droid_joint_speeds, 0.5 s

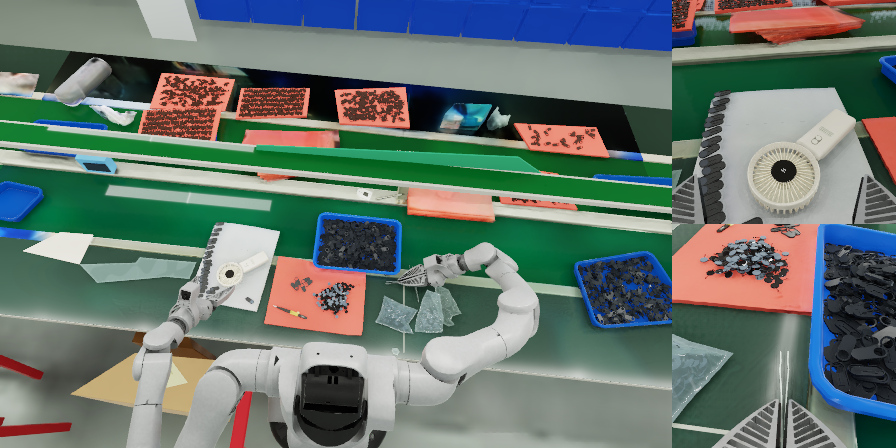R joints 3 -62 -120 -62 50 36 62, 434 -235 19, -6 72 -69, 100 10 1, 4. L joints 138 20 -54 -145 -42 37 -23, 322 420 135, 78 -12 -62, -16 -99 0, 119. Camera -132 5 1424, 49 2 -87, 8 -100 3

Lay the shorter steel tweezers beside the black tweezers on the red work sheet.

[0.02, -0.02, 0.01, -0.02, 0.00, -0.01, 0.03, 1.00, 0.00, 0.00, 0.00, 0.00, 0.00, 0.00, 0.00, 0.00]
